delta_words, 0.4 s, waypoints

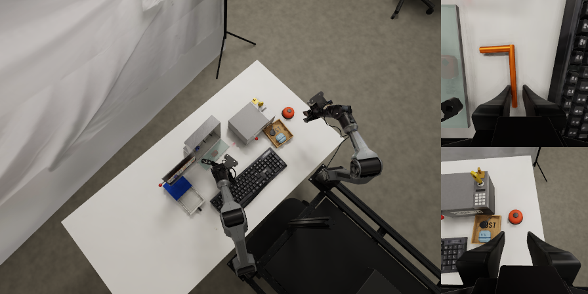R 429 1234 549, -32 86 41, 80 1 60, 39. L 12 1422 270, 12 98 14, 74 0 -67, 21. Camera 1434, -1 96 28, 100 1 0

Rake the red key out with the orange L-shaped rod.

R right 1 tipaway 0 open 1 L left 11 down 1 near 5 tipnear 1 ccw 1 tipleft 1 close 9
